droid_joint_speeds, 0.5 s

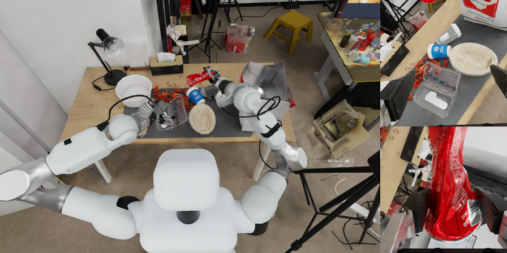R joints 4 51 1 112 -34 -8 -72, 611 -86 441, 85 44 -30, 14 35 93, 53. L joints -89 -24 92 -131 -113 41 -17, 463 85 374, 71 -44 -55, -67 -66 -34, 84. Camera -193 -14 1192, 56 1 -83, -2 -100 -2

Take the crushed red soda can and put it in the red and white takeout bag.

[0.02, -0.01, 0.00, -0.01, -0.01, -0.06, -0.06, 0.87, 0.00, 0.00, 0.00, 0.00, 0.01, 0.00, 0.00, 0.17]
